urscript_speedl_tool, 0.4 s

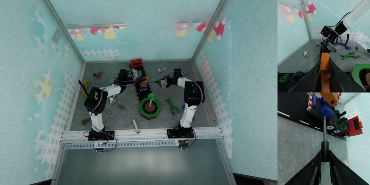R 177 897 603, -76 55 36, -18 -70 69, 18. L 40 765 545, 96 12 24, 24 1 -97, 16. Camera 953, -1 88 48, 100 1 0

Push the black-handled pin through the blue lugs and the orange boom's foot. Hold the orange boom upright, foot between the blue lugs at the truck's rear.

speedl(in_tool([0.000, 0.000, 0.000, -0.01, 0.00, 0.00]), a=5) # right
rq_move(255) # right
speedl(in_tool([-0.013, 0.000, 0.002, 0.00, 0.00, 0.00]), a=5) # left
rq_move(255) # left
